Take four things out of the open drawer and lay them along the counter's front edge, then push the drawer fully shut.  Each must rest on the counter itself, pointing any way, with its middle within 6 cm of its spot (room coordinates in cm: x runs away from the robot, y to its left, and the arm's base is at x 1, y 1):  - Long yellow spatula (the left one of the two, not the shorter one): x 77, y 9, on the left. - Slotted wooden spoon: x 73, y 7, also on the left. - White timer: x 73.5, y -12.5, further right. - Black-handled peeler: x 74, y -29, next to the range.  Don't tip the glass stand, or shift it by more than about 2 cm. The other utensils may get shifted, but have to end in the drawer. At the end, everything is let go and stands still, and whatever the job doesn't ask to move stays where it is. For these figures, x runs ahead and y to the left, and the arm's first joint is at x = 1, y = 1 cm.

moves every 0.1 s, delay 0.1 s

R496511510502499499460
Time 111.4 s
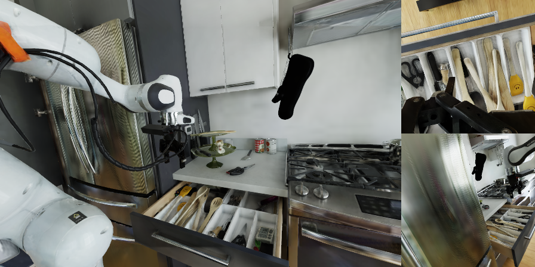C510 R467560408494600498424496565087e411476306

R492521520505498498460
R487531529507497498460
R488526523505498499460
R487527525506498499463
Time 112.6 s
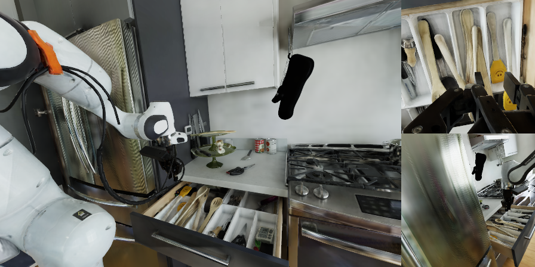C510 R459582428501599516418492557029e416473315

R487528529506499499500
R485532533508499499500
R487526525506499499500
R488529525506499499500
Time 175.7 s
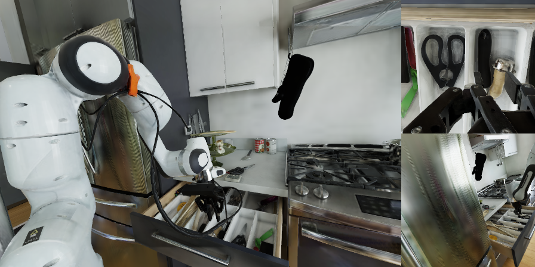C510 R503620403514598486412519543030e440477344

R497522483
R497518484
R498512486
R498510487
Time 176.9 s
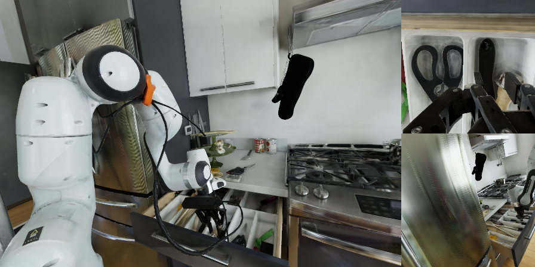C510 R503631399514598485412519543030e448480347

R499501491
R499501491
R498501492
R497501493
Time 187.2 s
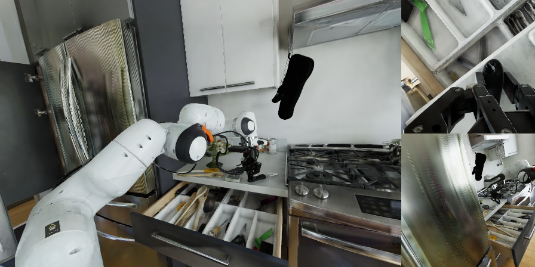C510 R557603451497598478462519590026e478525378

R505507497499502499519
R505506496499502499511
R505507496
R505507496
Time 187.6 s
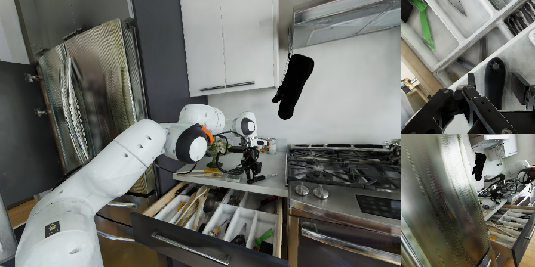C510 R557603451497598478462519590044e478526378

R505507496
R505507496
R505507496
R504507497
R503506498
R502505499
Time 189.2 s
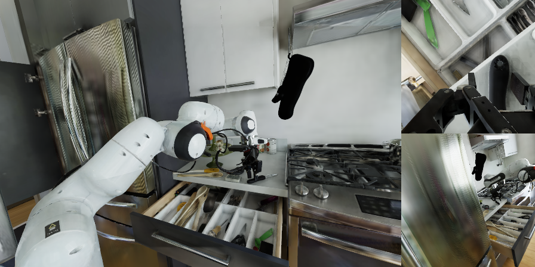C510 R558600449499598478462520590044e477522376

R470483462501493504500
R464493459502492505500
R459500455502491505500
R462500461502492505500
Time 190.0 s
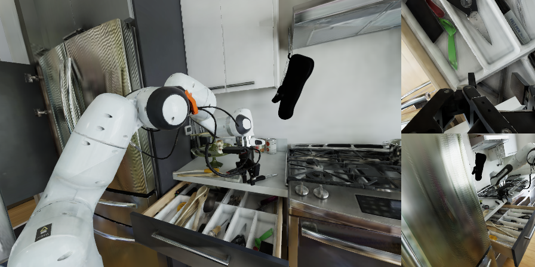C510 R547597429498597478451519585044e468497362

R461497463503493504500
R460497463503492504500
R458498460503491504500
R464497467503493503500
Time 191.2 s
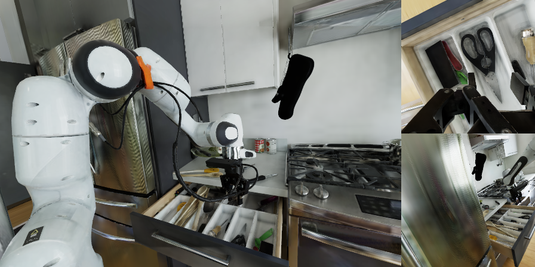C510 R524600399495598479436513576044e446479344

R468498466503493502500
R467498465503492502500
R465499461503492502500
R471498467503493501500
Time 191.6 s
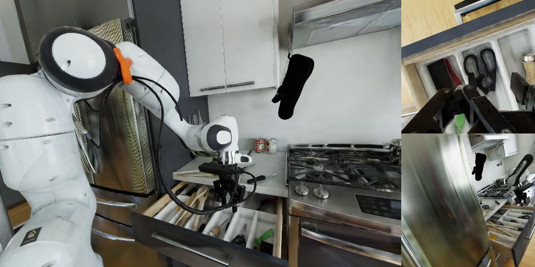C510 R517600390494598480432511572044e438475339

R470498466503493501500
R469498464503493502500
R467499460504492502500
R472499467504493502500
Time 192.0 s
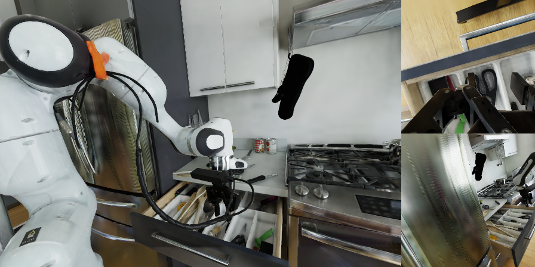C510 R508601378494598481427509568044e428473334

R472501467504493501500
R470504466503492501500
R467506463503491502500
R473505470503493501500
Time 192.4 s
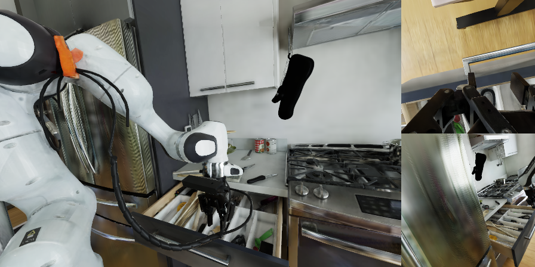C510 R502602370493598481423507564044e421473330

R476515475504493501500
R478525480504491501500e491500490
R478535481504490502500
R482528486503492502500
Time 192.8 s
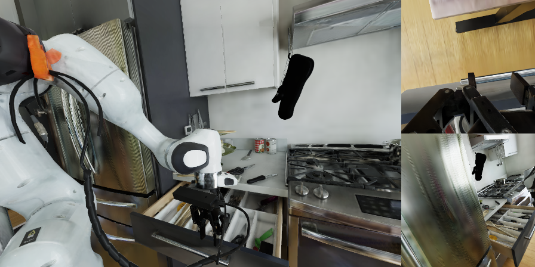C510 R495609361493598484419504558044e416473327

R487532492501492502500
R493535499501492502500
R496539502501492502500
R496540502500492503500
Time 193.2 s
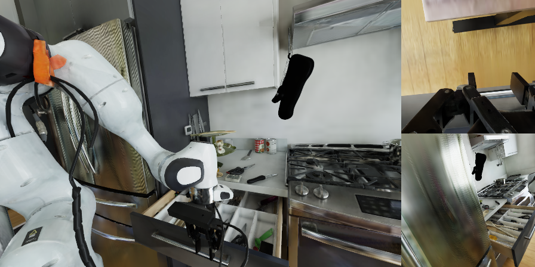C510 R492617360494599485416503554044e420473328

R498530501500494503500
R499525501500495503500
R501521502500496502500
R502518502500496501500
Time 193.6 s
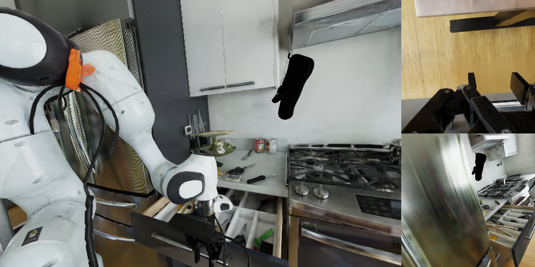C510 R491625360492599485414501551044e428473331

R503517502500497501500
R503515502500497501500
R503514501
R504513501
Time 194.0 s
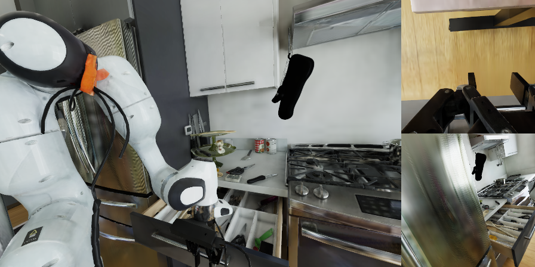C510 R491629361492599485413501550044e433474334

R504512501
R505511501
R505508501
R505506501
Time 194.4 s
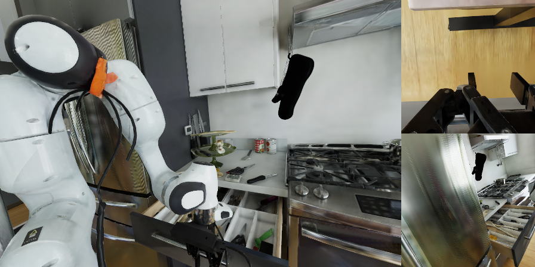C510 R491632361492599486413500549044e436474335

R504504501
R504502500
R504502500
R504502500
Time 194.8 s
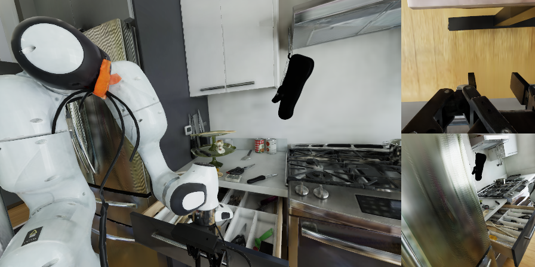C510 R491633361492599486413500548044e437475336

R504502500
R504502500
R504502500
R503502500
R502502499
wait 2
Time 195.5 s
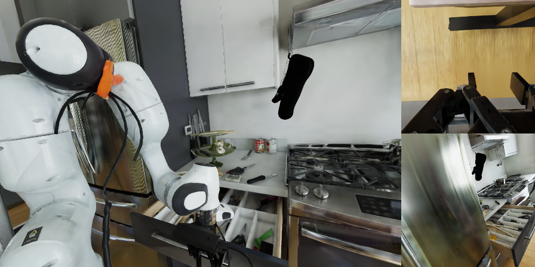C510 R492633361492599485412500548044e439475336

hold
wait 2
R502499505
R504499509
R505499513
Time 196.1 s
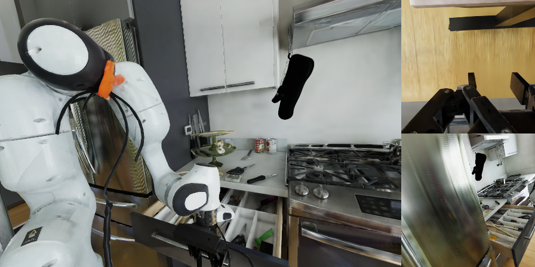C510 R492633361492599485413500549044e439475337

R505500516
R504501517
R503501518
R504501521501500501500
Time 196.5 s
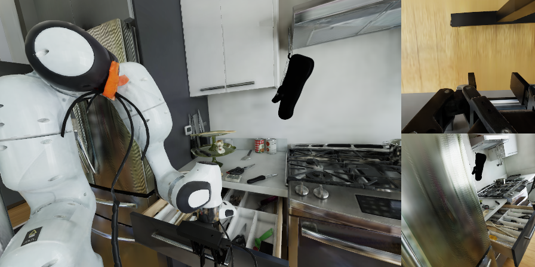C510 R495633364493599485413501548044e441476337

R507500527502500500500
R513499539505500498500
R518499550508500496500
R523499559511500495500
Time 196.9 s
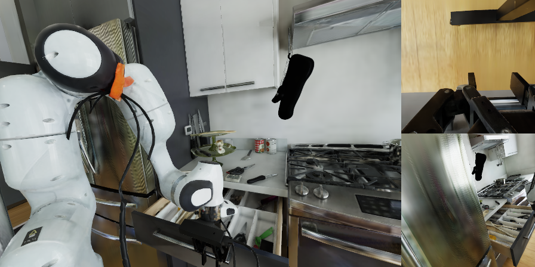C510 R496633367493599486412501548044e442476339

R527499566512500494500
R527499565512500494500
R527499566512499494500
R526499564512499494500
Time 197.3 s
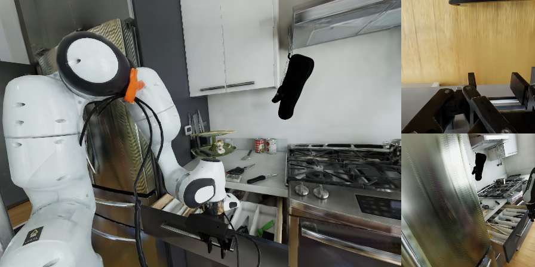C510 R504634381499600496413501549044e447478342

R524499559512499495500
R523499558512498495500
R523499557511498495500
R522499554511498496500
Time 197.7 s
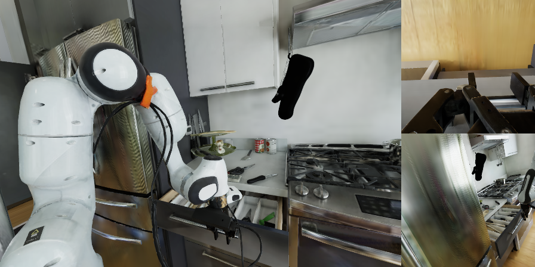C510 R510634393504600505413501549044e451481346

R523499555511499495500
R524499556511499495500
R523499555511499495500
R524499556511498495500
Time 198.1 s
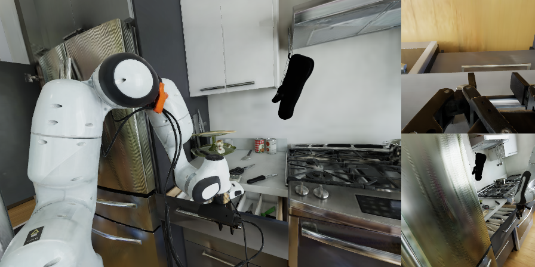C510 R516634405509599514413501549044e456484349

R525499558512498495500
R524498556511498495500
R525498557512499495500
R526498558512499495500
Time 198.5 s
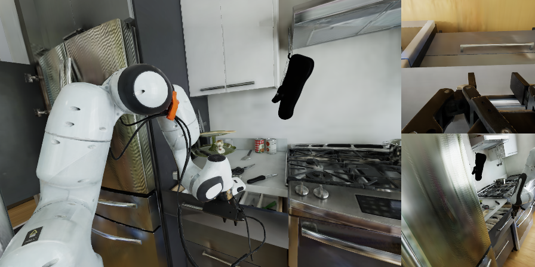C510 R522634418514596523413501549044e462488352

R525498555512499495500
R525498556512499495500
R526497557511499494500
R524497554510499495500
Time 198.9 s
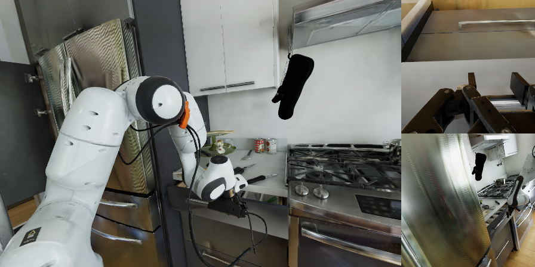C510 R529635432519593533413500549044e469494355

R522496551508499496500
R520496546506498497500
R516495540505498497500
R514495535503499498500
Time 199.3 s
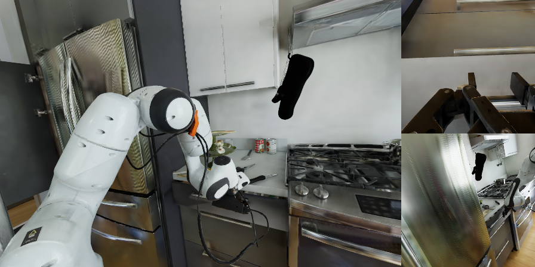C510 R534635441520590538413499549044e472499358

R511495530502499498500
R509495526
R507495523
R506495521
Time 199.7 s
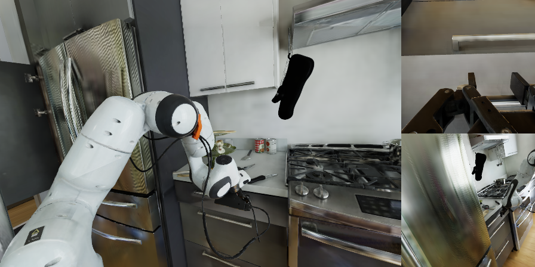C510 R537635447522589540413500548044e474502361

R505495519
R504495518
R504495518
R504494518
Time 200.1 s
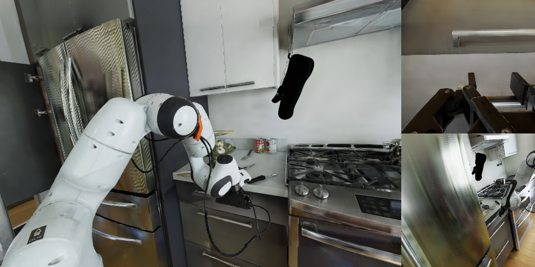C510 R538636449522589539412500548044e474503362

R503494517
R502493515
R501493514
R501493513
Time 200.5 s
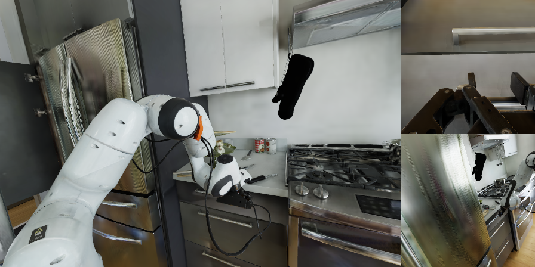C510 R539636450522589539412500548044e474504363

R500493512
R500493512
R500493512
R500493512
R500493512
R500493512
R500493511
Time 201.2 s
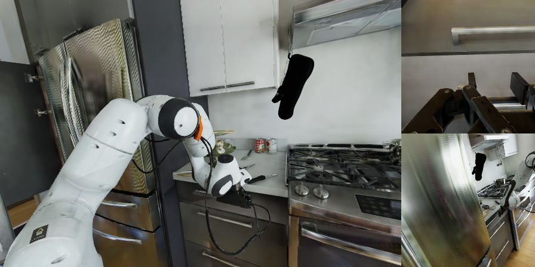C510 R539636451522590539413500549044e474504364

R500493509
R501493508
R501493507
R501493507
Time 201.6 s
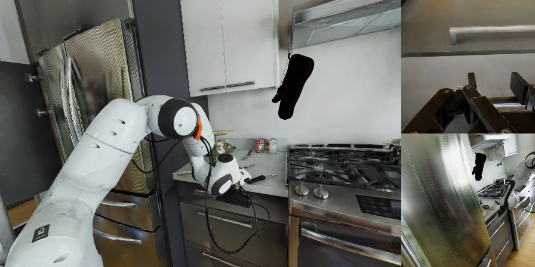C510 R539636451521590538413499549044e473504364

R501493507
R501493507
R501493507
R501493507
R501493507
R501493507
R501493507
R495488495
R489483483
R483469471501499499540
R477455458501499499540
R473443447500499499540
R476454452499498498532
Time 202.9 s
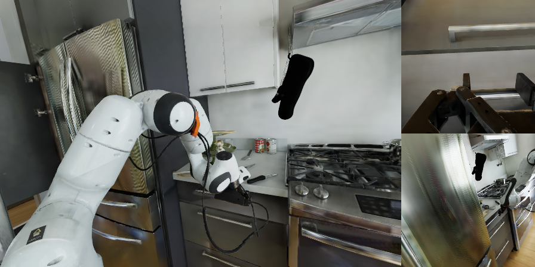C510 R537629449521589541413498550060e471499360

R472456445497498499523
R466460440496497500514
R463456434495497501505
R470470441494497500500
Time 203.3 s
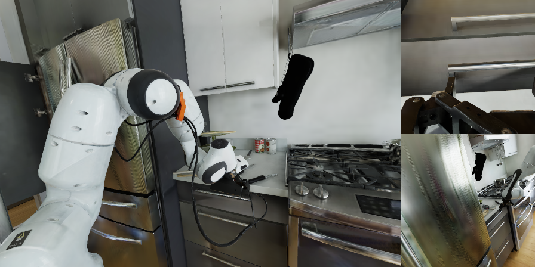C510 R533612442523587545414497550087e463488349

R477488449492497500500
R481505460492498500500
R482514469494498500500
R485516473495498500500
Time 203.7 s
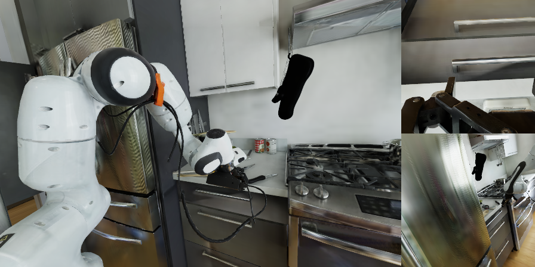C510 R530603435523587543413498550087e454481342

R488515474495498500500
R491513475495498500500
R492512476495498500500
R492512476495498500500
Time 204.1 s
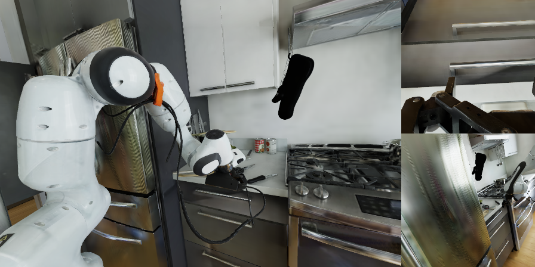C510 R529603435522587543413497549087e454481342

R492512476495498500500
R492512476495498500500
R492512476495498499500
R492510478496499499500
R493506484497499499500
R495503490
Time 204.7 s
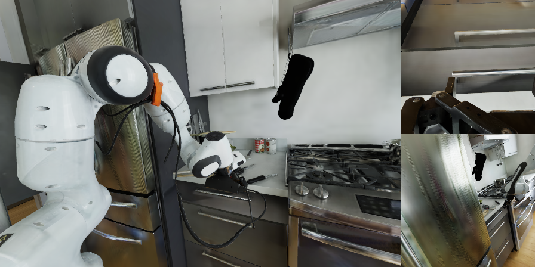C510 R528606431521589541413498549087e454481341

R496502492
R496502493
R496503493
R496503493
R497503493
R497503493
R497503493
R497503493
R497503493
R497502494
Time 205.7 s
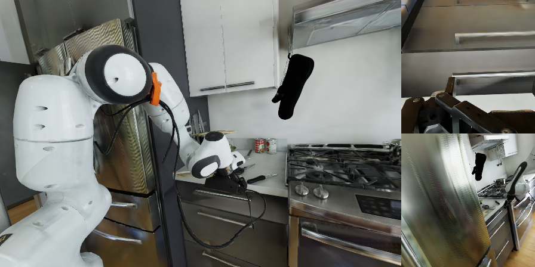C510 R527606430521589541413499549087e453480341

R498501496
R499500498
hold
hold
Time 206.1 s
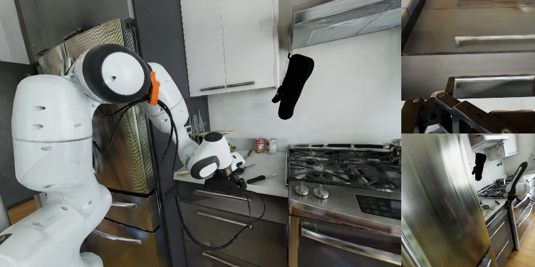C510 R527606429521589540412499548087e452480341

hold
hold
hold
hold
hold
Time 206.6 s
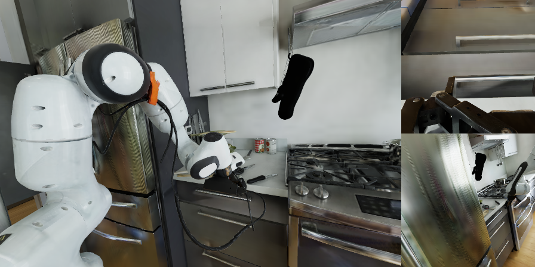C510 R527606429522589540412500548087e452480341

hold
hold
hold
hold
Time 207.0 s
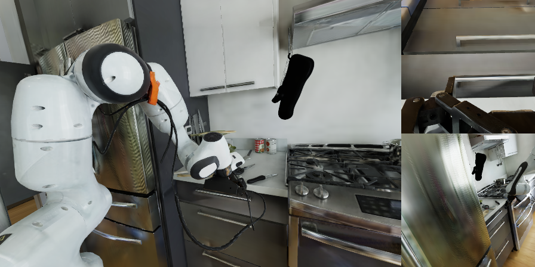C510 R527606429522589540412500548087e452480341

hold
hold
hold
hold
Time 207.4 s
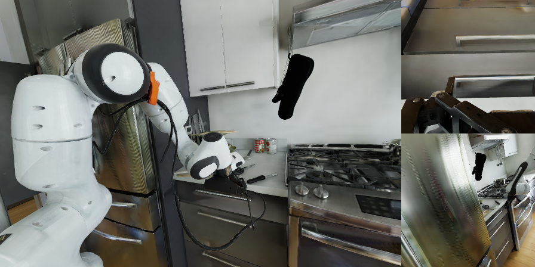C510 R527606429522589540412500548087e452480341

done
